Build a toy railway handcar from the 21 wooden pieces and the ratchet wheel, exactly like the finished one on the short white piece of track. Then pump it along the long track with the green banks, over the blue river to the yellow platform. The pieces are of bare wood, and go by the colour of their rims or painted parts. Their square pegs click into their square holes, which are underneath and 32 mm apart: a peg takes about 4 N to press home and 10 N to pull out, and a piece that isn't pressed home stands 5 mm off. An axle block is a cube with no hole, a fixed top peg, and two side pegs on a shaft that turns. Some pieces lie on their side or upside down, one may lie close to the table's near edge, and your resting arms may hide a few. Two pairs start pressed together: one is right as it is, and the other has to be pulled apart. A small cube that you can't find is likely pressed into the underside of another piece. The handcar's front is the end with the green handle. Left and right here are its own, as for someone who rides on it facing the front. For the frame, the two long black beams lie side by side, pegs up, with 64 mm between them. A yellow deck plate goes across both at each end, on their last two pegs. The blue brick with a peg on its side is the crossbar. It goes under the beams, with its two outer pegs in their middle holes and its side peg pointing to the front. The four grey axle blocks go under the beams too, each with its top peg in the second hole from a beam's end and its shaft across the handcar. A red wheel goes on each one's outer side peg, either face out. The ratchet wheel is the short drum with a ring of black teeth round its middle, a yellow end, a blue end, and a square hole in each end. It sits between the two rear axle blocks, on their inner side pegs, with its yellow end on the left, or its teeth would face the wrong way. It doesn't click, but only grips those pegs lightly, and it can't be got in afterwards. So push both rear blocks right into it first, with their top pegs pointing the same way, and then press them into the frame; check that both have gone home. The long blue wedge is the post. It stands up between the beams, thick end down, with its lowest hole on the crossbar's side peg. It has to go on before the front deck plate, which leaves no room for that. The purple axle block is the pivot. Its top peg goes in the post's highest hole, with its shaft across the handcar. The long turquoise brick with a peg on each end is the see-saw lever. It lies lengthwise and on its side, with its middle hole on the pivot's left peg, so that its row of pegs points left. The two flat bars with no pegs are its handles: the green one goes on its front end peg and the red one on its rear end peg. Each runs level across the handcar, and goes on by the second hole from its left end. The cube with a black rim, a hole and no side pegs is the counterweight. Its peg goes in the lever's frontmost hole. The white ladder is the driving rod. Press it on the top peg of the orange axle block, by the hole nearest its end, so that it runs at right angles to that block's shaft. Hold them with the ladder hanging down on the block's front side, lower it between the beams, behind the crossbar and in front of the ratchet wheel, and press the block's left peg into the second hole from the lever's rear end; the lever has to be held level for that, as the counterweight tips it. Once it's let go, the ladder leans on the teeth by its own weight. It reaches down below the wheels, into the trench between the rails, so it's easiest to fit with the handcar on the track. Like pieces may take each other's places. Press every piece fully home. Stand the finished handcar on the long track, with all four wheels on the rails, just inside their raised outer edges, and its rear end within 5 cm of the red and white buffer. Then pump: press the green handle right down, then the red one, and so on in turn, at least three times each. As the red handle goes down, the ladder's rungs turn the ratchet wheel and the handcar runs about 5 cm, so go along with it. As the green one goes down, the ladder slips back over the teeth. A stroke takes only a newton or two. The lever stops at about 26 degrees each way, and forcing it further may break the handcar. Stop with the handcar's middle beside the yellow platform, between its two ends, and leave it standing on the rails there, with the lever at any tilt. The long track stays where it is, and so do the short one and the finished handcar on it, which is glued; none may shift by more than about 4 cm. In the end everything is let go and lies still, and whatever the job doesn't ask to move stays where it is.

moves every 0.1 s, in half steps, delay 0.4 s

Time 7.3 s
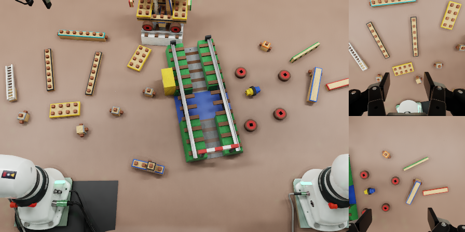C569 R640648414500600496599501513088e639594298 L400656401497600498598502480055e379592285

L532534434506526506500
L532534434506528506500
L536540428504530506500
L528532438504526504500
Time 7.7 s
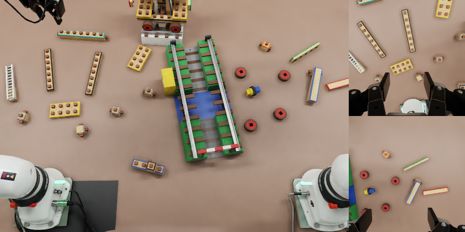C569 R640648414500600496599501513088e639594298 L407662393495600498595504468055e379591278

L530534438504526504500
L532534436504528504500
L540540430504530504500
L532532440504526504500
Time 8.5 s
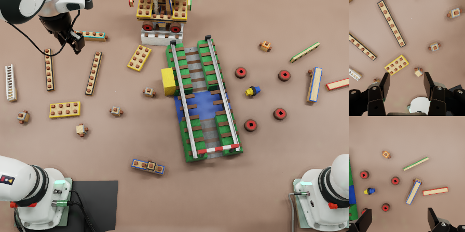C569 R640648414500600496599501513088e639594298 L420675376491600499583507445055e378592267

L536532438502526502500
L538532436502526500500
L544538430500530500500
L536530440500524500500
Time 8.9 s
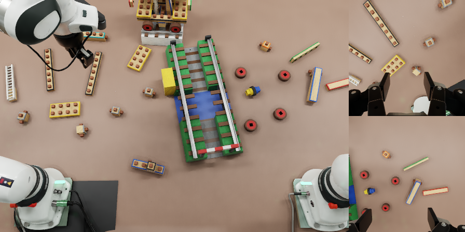C569 R640648414500600496599501513088e639594298 L426681368488599500576509435055e377592264

L536532440500526500500
L538534438500526500500
L544538432500530500500
L536530442502524500500
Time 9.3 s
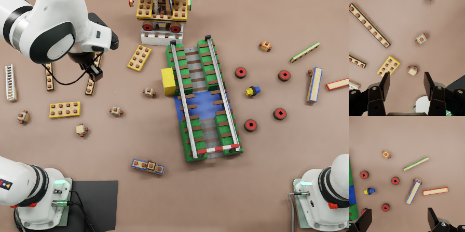C569 R640648414500600496599501513088e639594298 L433688359486599501567510426055e377593261

L538532442500524500500
L538534440500526500500
L544540436498528500500
L538534446498524500500
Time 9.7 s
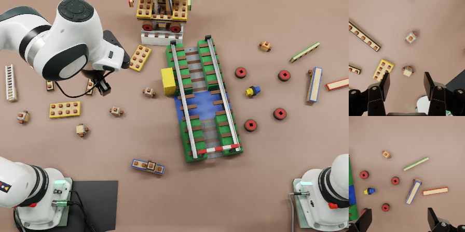C569 R640648414500600496599501513088e639594298 L439694351484599501557510418055e376593261

L540538444498524500500
L546542444496526502500
L552548438494530502500
L546542446494524502500
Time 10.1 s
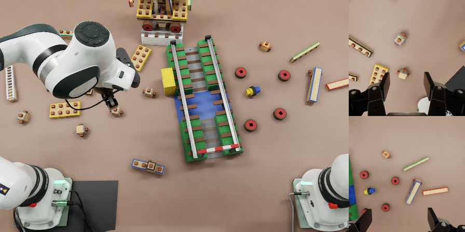C569 R640648414500600496599501513088e639594298 L445699342483598503546511412055e376593260

L550546446492524502500
L552548444492526502500
L556552438492528502500
L548544448492524502500
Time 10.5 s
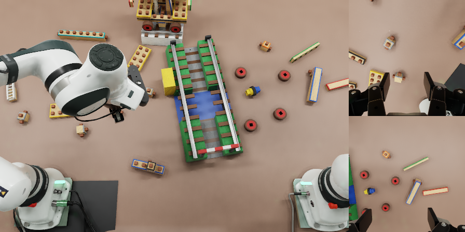C569 R640648414500600496599501513088e639594298 L451705334481598505534512407055e377593260

L548544446492524502500
L550544446492526504500
L556548442494530504500
L550540452494526504500
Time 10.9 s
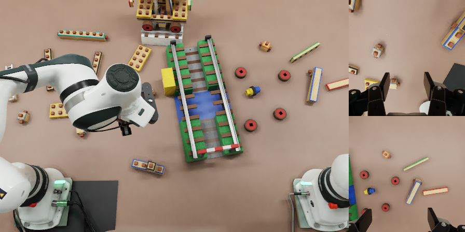C569 R640648414500600496599501513088e639594298 L458711326480598505523510403055e380592264

L554540454494526504500
L556542454494526506500
L562546448494528506500
L556540454494524506500
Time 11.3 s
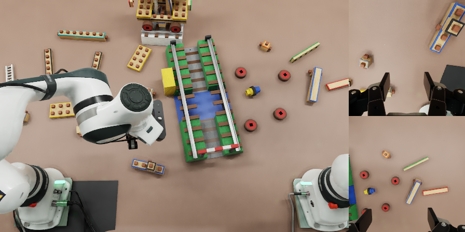C569 R640648414500600496599501513088e639594298 L463718317479598505511507401055e383592268

L558542450494522506500
L558542450494522504500
L558542450496522504500
L554540454496518504500
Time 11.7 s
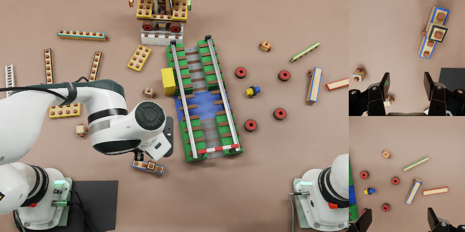C569 R640648414500600496599501513088e639594298 L469724309477597506497505400055e389592274

L544530466496512504500
L532530478496508502500
L522530490
L516530494500504500500
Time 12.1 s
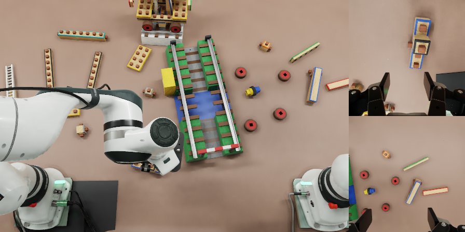C569 R640648414500600496599501513088e639594298 L476730302476597506485502401055e396594281

L512528496
L512526496
L512524496502502500500
L510522496
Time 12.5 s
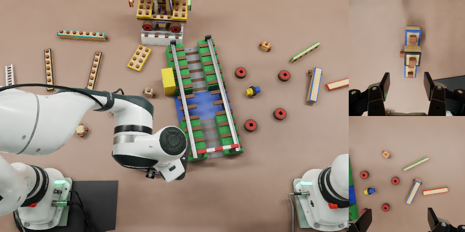C569 R640648414500600496599501513088e639594298 L479734298475597505480500402055e401595287

L510522496
L510518498
L510512500
L510508502
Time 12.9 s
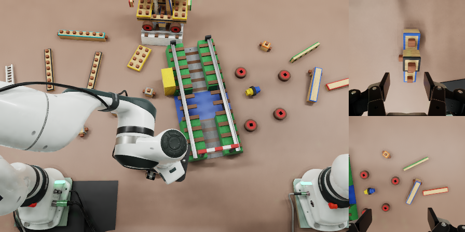C569 R640648414500600496599501513088e639594298 L479738297475597505479499402055e403597289

L510504504
L510504504
L510504504
L510502502
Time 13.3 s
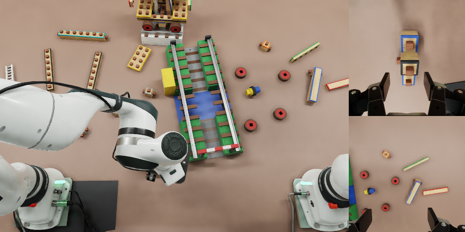C569 R640648414500600496599501513088e639594298 L479740296474597505478499402055e405597291

L508502500
L504502500
hold
hold
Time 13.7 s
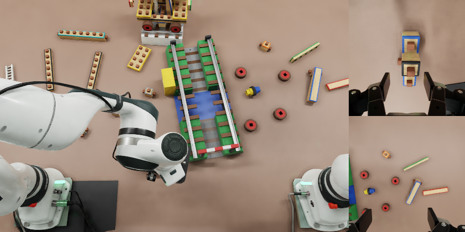C569 R640648414500600496599501513088e639594298 L480740297475597506478500402055e405597291

hold
hold
hold
L498512494500502500500
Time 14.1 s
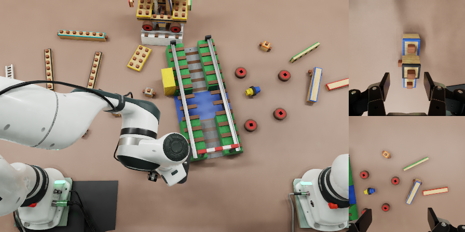C569 R640648414500600496599501513088e639594298 L480740296475597506479500402055e406598292

L496522488
L494530484
L494530484
L492530490
L490528496
L488526500
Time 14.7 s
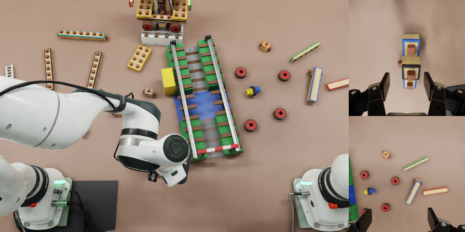C569 R640648414500600496599501513088e639594298 L481741296475597506478501402055e406598292

L488520500
L488518498
L488516498
L488514498
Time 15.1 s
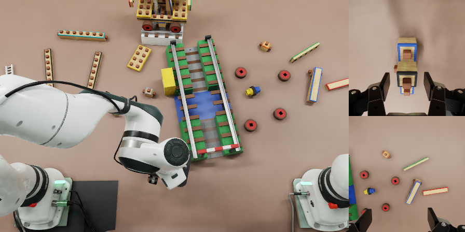C569 R640648414500600496599501513088e639594298 L480745295474596506478500403055e409600294

L488514498
L490510498
L490508498
L490506498
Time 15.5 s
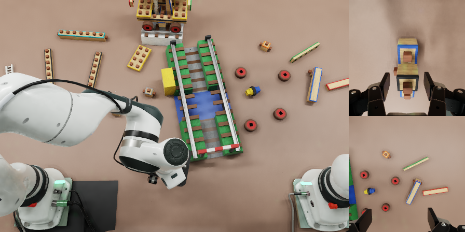C569 R640648414500600496599501513088e639594298 L480747295474596506478500402055e410601296

L490504498
L492504498
L492502498
L494500500
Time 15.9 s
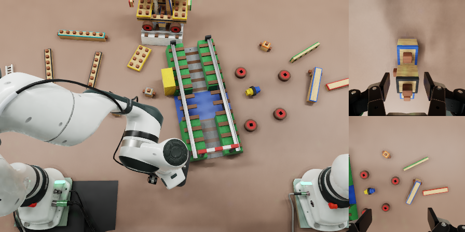C569 R640648414500600496599501513088e639594298 L480748295474596506478500402055e410601296

L496498502
L498496502
L498496504
L498496502
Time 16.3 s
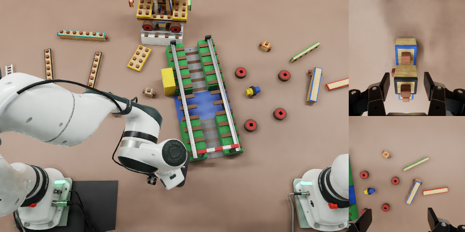C569 R640648414500600496599501513088e639594298 L479749294474597505478499402055e410601296

L498496502
L498496502
L498496502
L498496502
L498496502
L500496502500502500460
L500496502500502500460
L500498502500502500460
L500498500500502502463
L500500500500502502468
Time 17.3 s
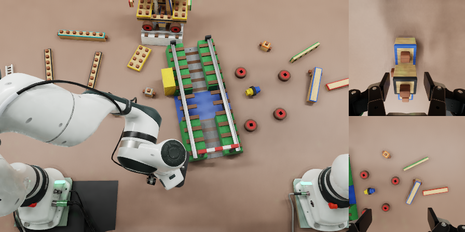C569 R640648414500600496599501513088e639594298 L479749294475597505478500402054e410601296

L500500500500502502468
L500500500500500502468
hold
hold
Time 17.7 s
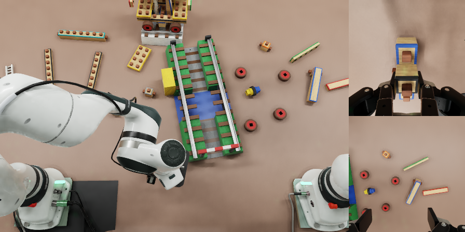C569 R640648414500600496599501513088e639594298 L479749295475597506478500403032e410601296

hold
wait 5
L504500500
L504500498
L504500498
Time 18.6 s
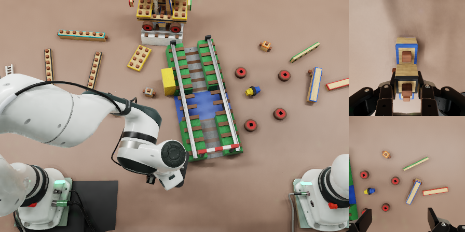C569 R640648414500600496599501513088e639594298 L478749295474596506477500403032e410601296

L504502498
hold
hold
hold
hold
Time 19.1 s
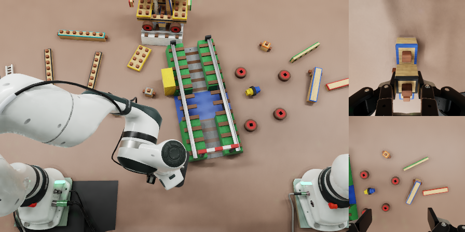C569 R640648414500600496599501513088e639594298 L478749295474596506477500403032e410601296

hold
R478514492498514506467 L500486498
R456528484498528514467 L500468498
R428546476494544524469 L500446500
R408556468492556528487 L498426502
R390564456488566534500 L506398526500500490490
R378568448486574536500 L514376552500498484490
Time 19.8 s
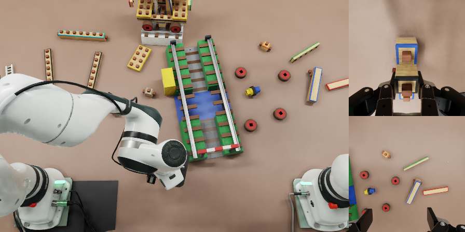C569 R639649413499600496599501510078e639594298 L479748295474596506478500403032e410600295

R370570438480578538500 L522364586500494472490
R368572434474582536500 L528360610498490466490
R368572432468582536500 L536382628494484450490
R370574432464580536500 L546406642490480436490
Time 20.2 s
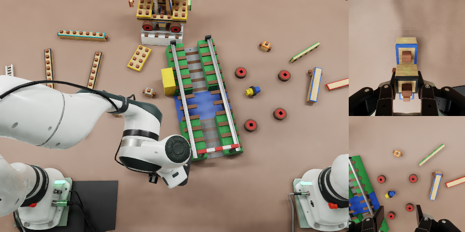C569 R626659411483598492597516483055e639594297 L481741295475597503479498402032e406598292

R370574434460578536500 L550442648484474426490
R372572436456578536500 L544472650480472422490
R374572438450574534500 L540492644478470424490
R414546452464552522500 L522504606486478446490
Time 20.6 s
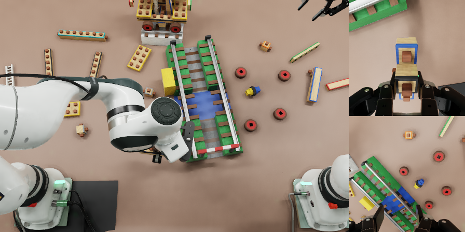C569 R606671405461591489578527444055e638593293 L489722309493600497485496401032e395593283

R414544454462550522500 L526508600484478450490
R442520472476536516500 L524510570488484464490
R422532468466544520500 L540506592482482452490
R404548464454550524500 L552502618474478442490
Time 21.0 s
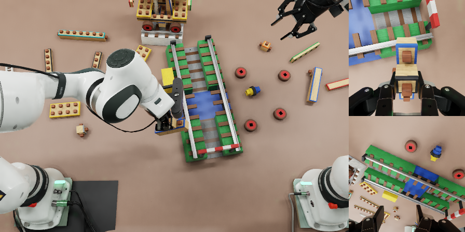C569 R587683397440579486548521415055e637592292 L498715329534593485496486401032e391593283

R382564456440554530500 L560502642466478432490
R372580454432554532500 L562506658462480432490
R374584458428548530500 L562510658464482438490
R380584464428544528500 L562512650468484446490
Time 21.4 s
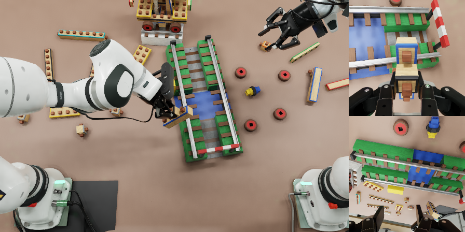C569 R576689392430570487528510404055e636593292 L503715339556580481500476403032e393594290

R390574470432538526500 L558510630476488458490
R398566476436532524500 L554508614480490466490
R416550484452524518500 L548502598486492472490
R428536490466516512500 L542498586488492476490
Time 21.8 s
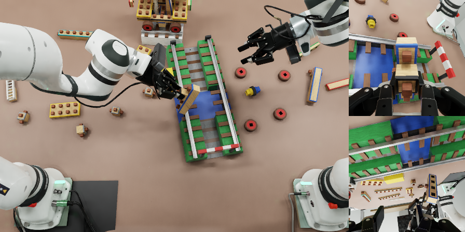C569 R557699384416552486504480402055e634594298 L510714357580553473498458409032e398600307

R440520498482510506500 L526496564494492484490
R446508506490506504500 L514498544496492488490
R460498512494506502500 L504496528498494494490
R472496514496506500500 L498494518500494494490
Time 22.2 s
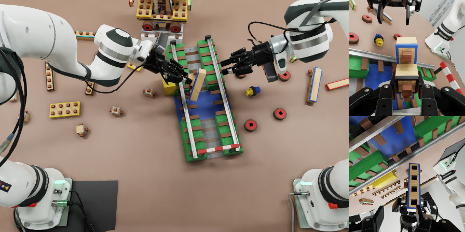C569 R543710379409538485495452412055e631598309 L518715372588536470493448415032e401610324

R482496514496506500500 L496494516500494496490
R486496514 L494496514500494496490
R488496514 L494498512
R488496512 L494498508
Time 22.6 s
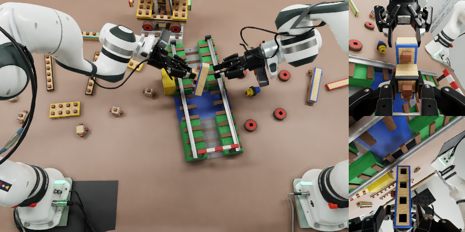C569 R537713377408535484495448415055e629600313 L521716376590532470491446416032e403615328

R488496510
R490498506 L500502496
R494500504 L500502494
L500504494
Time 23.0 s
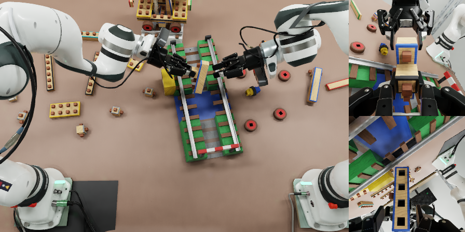C569 R537712378407535485494447415055e629600313 L521715378591531472492447416032e402615329

L498504496
L498502498
hold
hold
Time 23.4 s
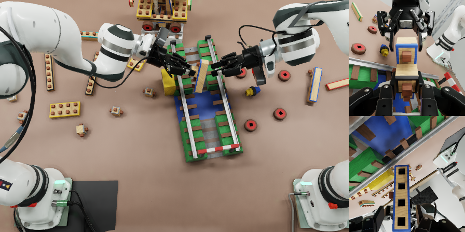C569 R535712379407535486492446416055e629600313 L521714379591530473492447416032e402615329

hold
R490502496502498500500
R482504494
R474506492504496500500
R476506492
R478508494
R480508496
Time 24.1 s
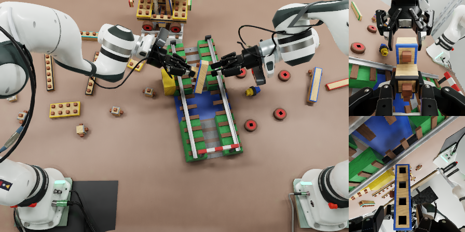C569 R535712379407535486492446416055e628601313 L520715378591530473492447416032e402615329

R482510498
R486508498
R486508498
R486508498
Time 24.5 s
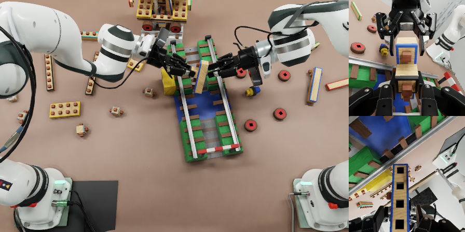C569 R532713378408535485493447416055e627601314 L520715378591530473492447416032e402615329

R488506498
R490506498
R492506498
R496504500
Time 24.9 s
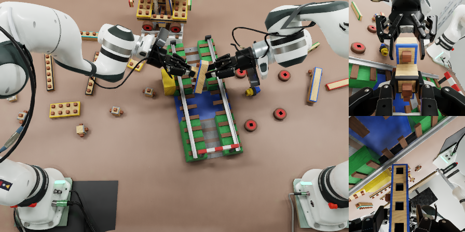C569 R530713378408535485493446416055e627602315 L520715378591530473492447416032e402615329

R496504500
hold
hold
hold
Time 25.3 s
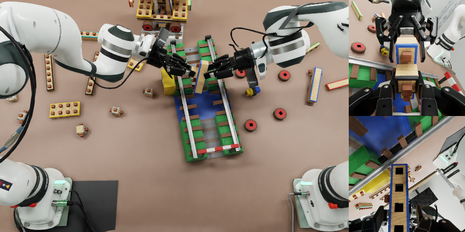C569 R528714377408535485493446416055e626602315 L520715378591530473492447416032e402615329

hold
R500502500502498502460
R500500500500500500460
R500498500500500500460
R502498500500500500464
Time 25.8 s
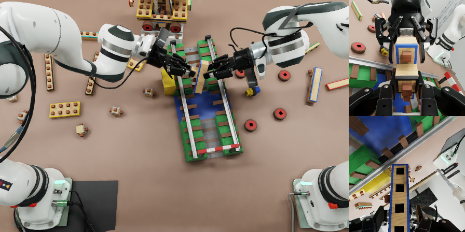C569 R528714377408535485494447415055e626602316 L520715378591530473492447416032e402615329

R502498500500500500468
R502498500500500500468
R502498500500500500468
hold
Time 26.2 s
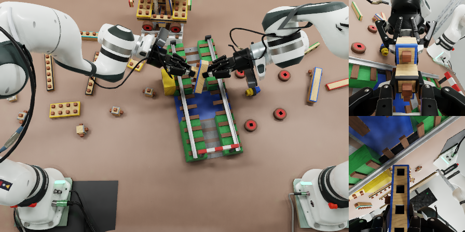C569 R528714377408535485494448415032e626602316 L520715378591530473492447416032e402615329

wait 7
R514500498 L488498500
R526502496 L476498502
R538504494500504500490 L464498504500496500490
R548506492500508500490 L456498506500492500490
R550508494500510498490 L454498506502492500490
R552512492502508502490 L456502506502496496490
R556516496502506506490 L458504508502498490490
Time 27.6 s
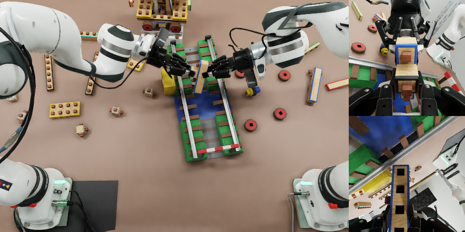C569 R528714377407535485494448415032e626602316 L520715378591530473493447416032e402614329

R558516500502498506490 L458506512500506490490
R560516504502492504490 L458508514498514492490
R560518508502490494490 L460512518500516502490
R560524512502488484490 L460518520502518510490
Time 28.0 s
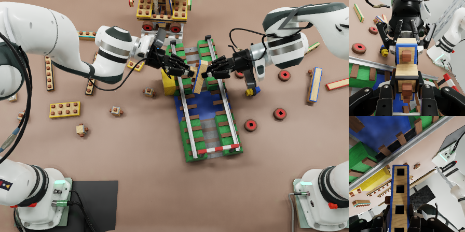C569 R527713376406532485495447415032e626602316 L519714378593529475494446416032e401613327

R560526510500494478490 L462522520500512516490
R558526508496500472490 L464524518500504520490
R558530504496510474490 L464526514500496518490
R556528500496516478490 L466526510502488516490
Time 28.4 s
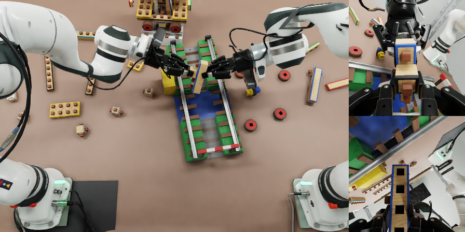C569 R527711376406529483500448414032e626603316 L519711377592526472490447416032e400613328

R542512490496518492490 L478514502500488504490
R526498480496516504490 L488508498500486494490
R520494482498508512490 L492506500500494488490
R518494484502500516490 L492510502500502484490
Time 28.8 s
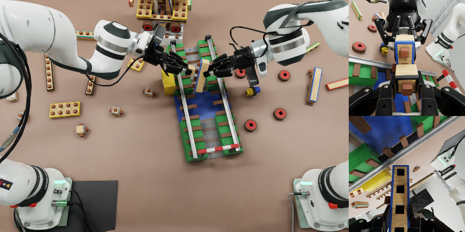C569 R530714378408536484495449414032e627602316 L517713379591532472493447415032e400613327

R516490488502492512490 L494508506498510490490
R514490494502488504490 L498506512498514496490
R510494494500490498490 L502512512500510502490
R506496492498492494490 L506516512500506506490
